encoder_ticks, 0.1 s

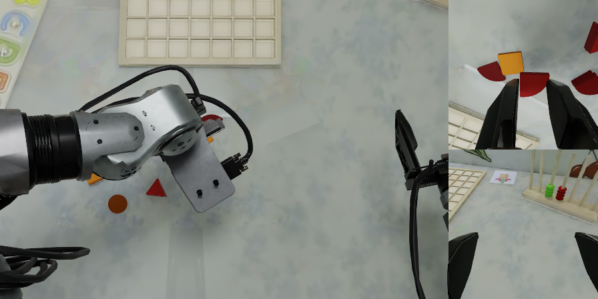R joints 5 -16 -24 -34 17 34 30, 275 -232 110, 93 19 -32, 20 -98 -1, 82. L joints -98 48 -102 -16 -2 20 -62, 242 63 47, 1 0 -100, -54 84 -1, 22. Camera 151 5 686, 13 1 -99, 3 -100 0
2107,1864,1773,1667,2245,2434,2387,82,932,2597,889,1870,2025,2278,1344,22

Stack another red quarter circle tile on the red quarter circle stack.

2107,1864,1773,1667,2245,2434,2387,82,914,2689,849,1847,2106,2078,1356,11
